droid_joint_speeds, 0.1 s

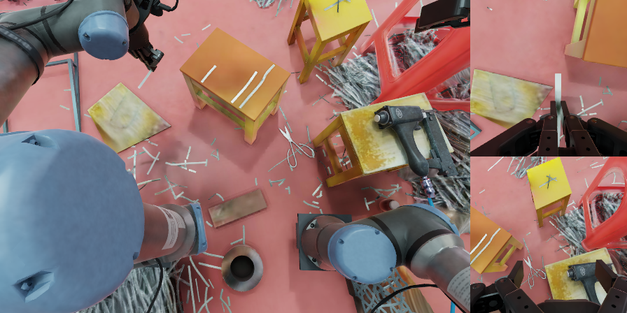R joints -73 -55 -111 -77 81 14, 377 -338 615, 48 -2 -88, -1 -100 2, 88. L joints -76 -95 -113 -62 90 39, 496 254 330, 0 0 -100, -43 -90 1, 7. Camera 80 -9 940, 23 2 -97, 2 -100 -2

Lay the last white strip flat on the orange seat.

[0.00, 0.00, 0.00, 0.00, 0.00, 0.00, 0.00, -0.85, -0.30, 0.20, 0.10, 0.00, -0.55, 0.92]
